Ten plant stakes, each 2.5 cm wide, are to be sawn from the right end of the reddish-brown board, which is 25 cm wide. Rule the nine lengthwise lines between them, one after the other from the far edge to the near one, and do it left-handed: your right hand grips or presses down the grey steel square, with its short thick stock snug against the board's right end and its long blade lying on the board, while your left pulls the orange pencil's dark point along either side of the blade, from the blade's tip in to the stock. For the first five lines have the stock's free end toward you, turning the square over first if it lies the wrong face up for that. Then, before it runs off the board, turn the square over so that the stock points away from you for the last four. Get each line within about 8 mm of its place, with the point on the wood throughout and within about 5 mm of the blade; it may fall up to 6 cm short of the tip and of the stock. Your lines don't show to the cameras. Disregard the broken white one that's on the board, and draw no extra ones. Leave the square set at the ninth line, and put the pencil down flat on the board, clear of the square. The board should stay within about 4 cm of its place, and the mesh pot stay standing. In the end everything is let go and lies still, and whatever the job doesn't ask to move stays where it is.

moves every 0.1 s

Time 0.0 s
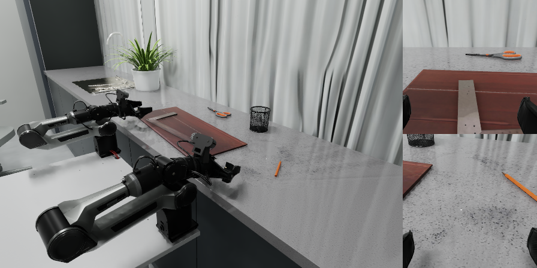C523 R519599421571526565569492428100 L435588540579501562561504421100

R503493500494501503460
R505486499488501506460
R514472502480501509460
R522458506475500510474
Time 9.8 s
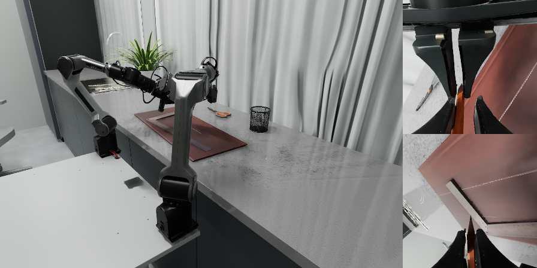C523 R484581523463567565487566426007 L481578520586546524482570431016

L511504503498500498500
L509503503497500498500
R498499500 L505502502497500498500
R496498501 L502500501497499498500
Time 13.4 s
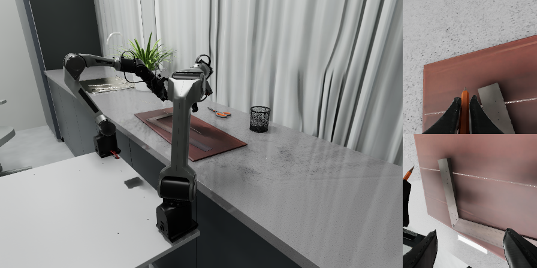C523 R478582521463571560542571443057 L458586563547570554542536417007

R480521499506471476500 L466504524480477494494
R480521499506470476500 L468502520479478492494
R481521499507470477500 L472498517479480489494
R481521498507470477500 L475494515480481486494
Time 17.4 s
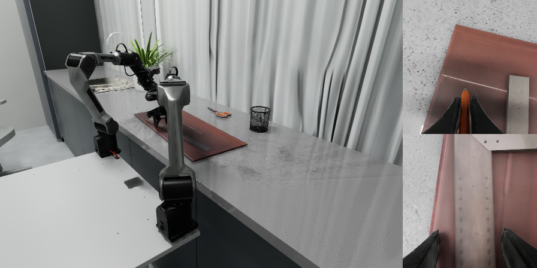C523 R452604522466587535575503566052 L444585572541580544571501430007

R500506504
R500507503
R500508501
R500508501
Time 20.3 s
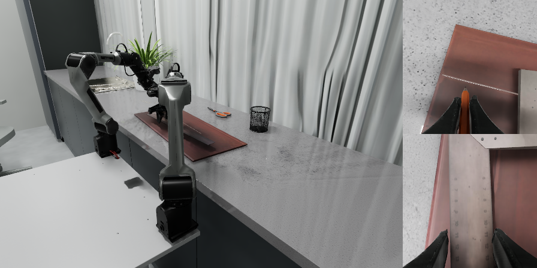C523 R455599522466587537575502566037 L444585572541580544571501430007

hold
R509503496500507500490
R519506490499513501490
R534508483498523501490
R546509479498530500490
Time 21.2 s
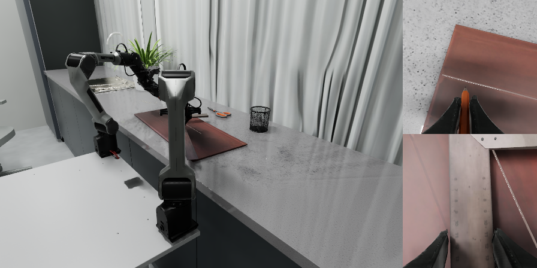C523 R478601509488587548599504517037 L444585572541580544571501430007

R557511475498534498490
R558511475498533498490
R558511474498533498490
R557511474498533497490
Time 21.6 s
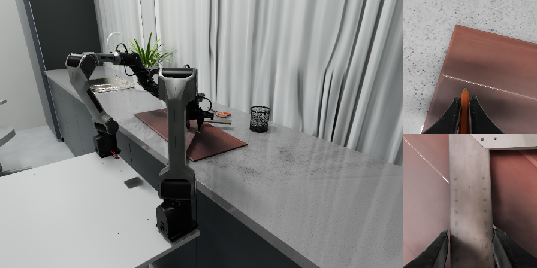C523 R495601500507587548597504477037 L444585572541580544571501430007

R556512474497533497490 L511501497499503501494
R556512474496533497490 L521501494498506501494
R556512473496533496490 L536502489497510502494
R555513471494533496490 L544505485495512504494
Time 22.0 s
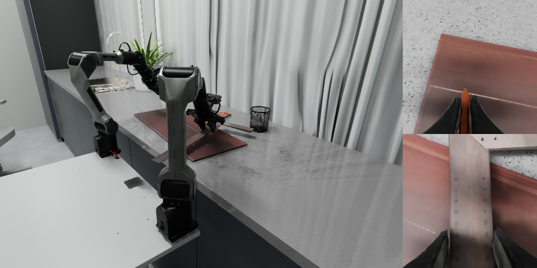C523 R510600492525587543581506442037 L452584570545580541566501425007

R554513472494533496490 L547507479495513505494
R553513473493533496490 L547508476495513506494
R550512475493533496490 L545509473496512506494
R548512475492533496490 L543509471496512506494
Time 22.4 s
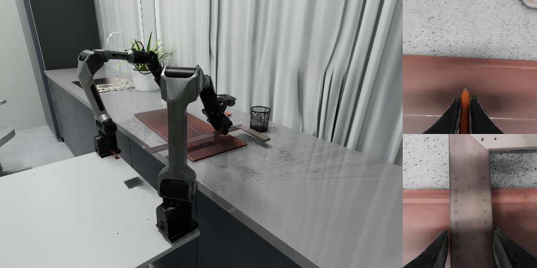C523 R524600485538587531553507415037 L469586563547583530554500416007

R543514475491533496490 L540509468497512506494
R538515474490533495490 L539508466498512506494
R529518473489533495490 L536508463498511506494
R522521471489533495490 L535508462499511506494
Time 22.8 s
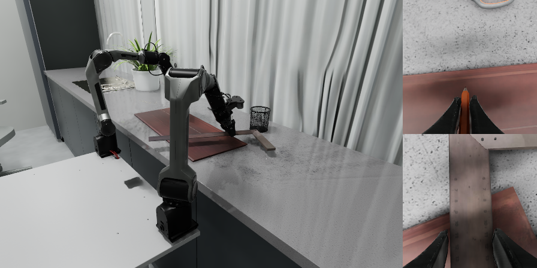C523 R531601481545588515518508402037 L483588552547585521541500409007

R515526470489529496490 L520506474499507505494
R510529469488525495490 L506504487500503504494
R509529474488515495490 L497502496
R510529477487507494490 L495500498
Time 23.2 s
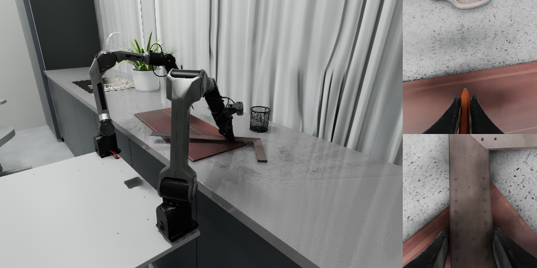C523 R531605477546589505493509401037 L488589547547586518537500407007

R511524480487502494490 L495500498
R511520481487501495490 L495500498
R510521481487501496519 L496500498
R509524481486501496519 L497499499
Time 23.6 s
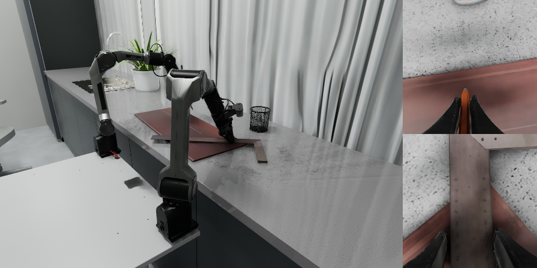C523 R531606476547588505493509401046 L487590547545587519537501407007

R513502480488496496520 L498499499
R517479480489491496507 L499498500
R523475466484480501500 L499498500
R527479452479472505500
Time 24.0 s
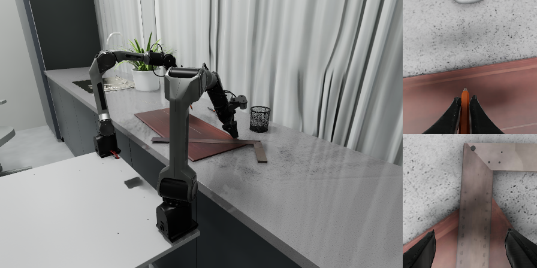C523 R534597475544589512506511401060 L487590547544588519537501407007

R527499442476466509500
R524513442476463512500
R519526446480461514500
R514533447482459515500
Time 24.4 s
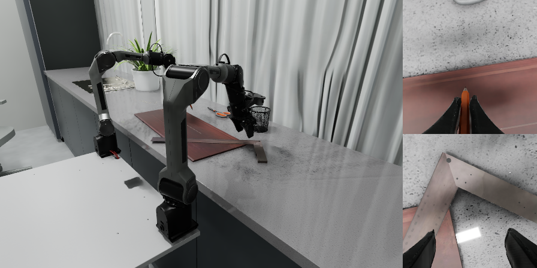C523 R542593461529594517543503410060 L487589547545587519537501407007

R511535451488458513500
R508533455494457512500
R509528460500459506500
R510523465504460501500
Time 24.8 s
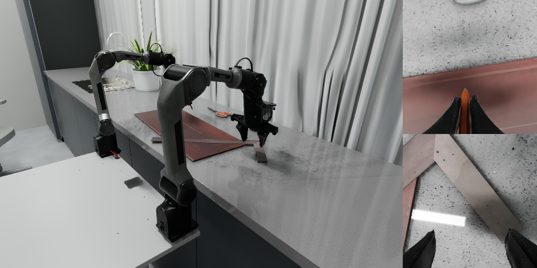C523 R547595449514595528578507438060 L487589547545587519537501407007

R511519468508462496500
R511517470510463493500
R511517472513463492500
R510516475514463493500
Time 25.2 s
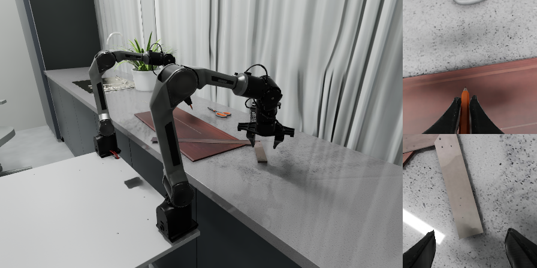C523 R554593440514586548597498474060 L487589547545587519537501407007

R503518485510474499500
R493521495505485506500
R487526501501493512500
R485528502500496515500
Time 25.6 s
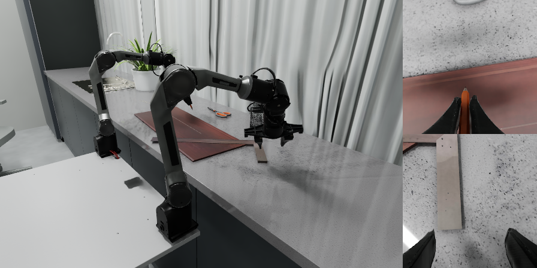C523 R557590437515582555599488490060 L487589547545587519537501407007

R485529502500497515500
R485528502500498515500
R488524502500498513500
R491515502500499509500
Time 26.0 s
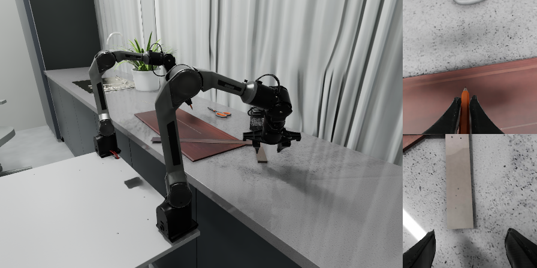C523 R554596437507583555600498491060 L487589547545587519537501407007

R495508501500499505500
R497503500
hold
hold
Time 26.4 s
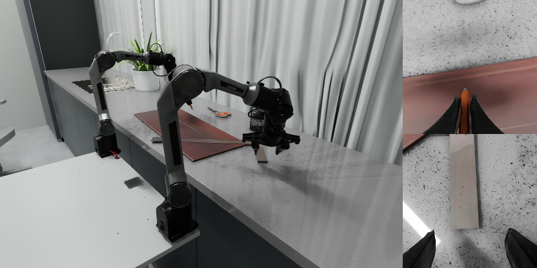C523 R554597437504583556600501492060 L487589547545587519537501407007

hold
hold
R500502502500500500494
R500504504500500500494
R500506505
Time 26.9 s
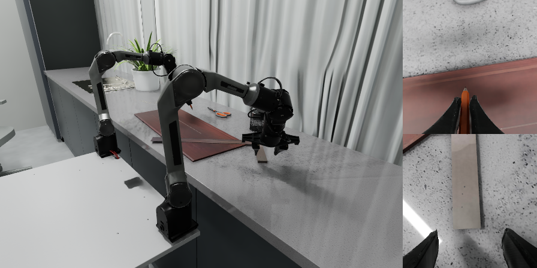C523 R553598437503583556600502492055 L487589547545587519537501407007

R500507507
R501507507
R502506507
R502506507
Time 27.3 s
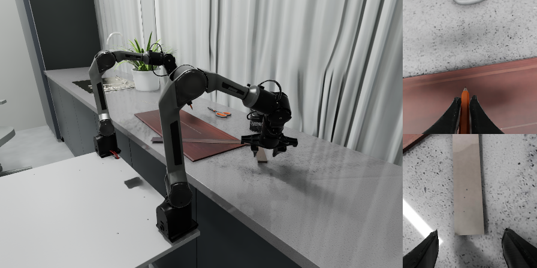C523 R553601439503583556600502492055 L487589547545587519537501407007

R501506507
R501506507
R502506507500499498500
R502506507
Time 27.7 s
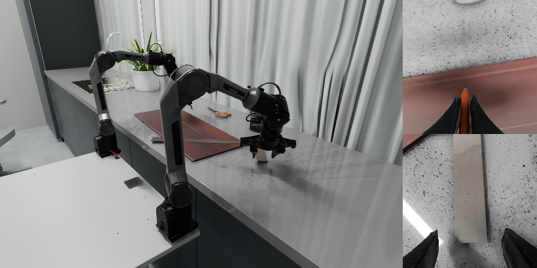C523 R552603441503583556600502492055 L487589547545587519537501407007

R502506507
R501506507
R501505507
R502506506
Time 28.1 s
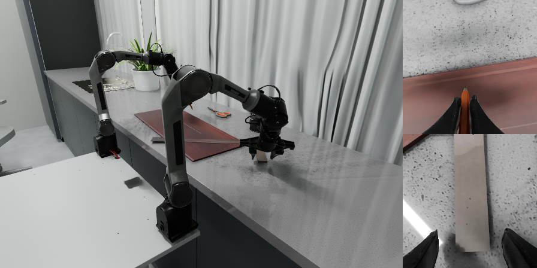C523 R552605443502583556600502492055 L487589547545587519537501407007

R502506505
R502507504
R502507503
R502507502
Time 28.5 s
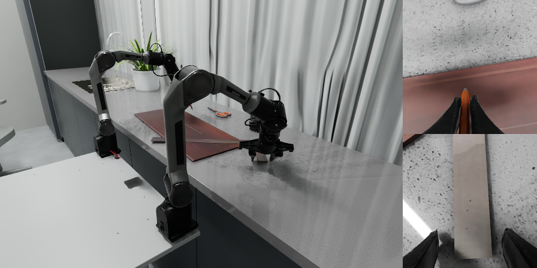C523 R552607444502583556600502492055 L487589547545587519537501407007

R502506502
R502505501
R502505501
R501506501
